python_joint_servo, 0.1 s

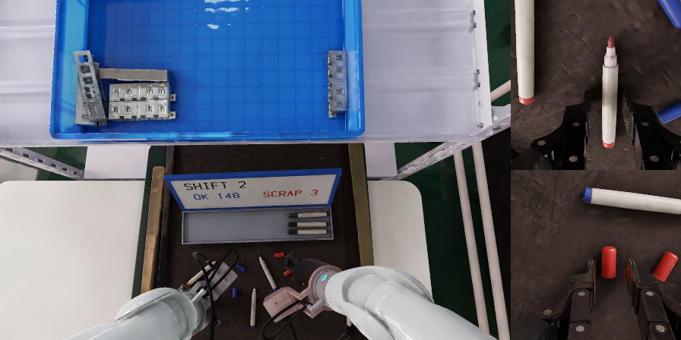R joints 90 -81 -107 53 -89 -48 9, 385 -29 47, 2 22 -98, 80 59 15, 23. L joints -85 69 96 -75 113 73 -112, 300 182 42, -7 5 -100, -64 -77 0, 24. Camera 452 25 871, 22 6 -97, 5 -100 -5
right.servo_j([1.562, -1.411, -1.861, 0.931, -1.561, -0.832, 0.161])
right.gripper.move(0.023)
left.servo_j([-1.488, 1.201, 1.668, -1.309, 1.976, 1.282, -1.950])
left.gripper.move(0.024)

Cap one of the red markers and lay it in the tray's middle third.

right.servo_j([1.555, -1.414, -1.861, 0.925, -1.560, -0.831, 0.155])
right.gripper.move(0.024)
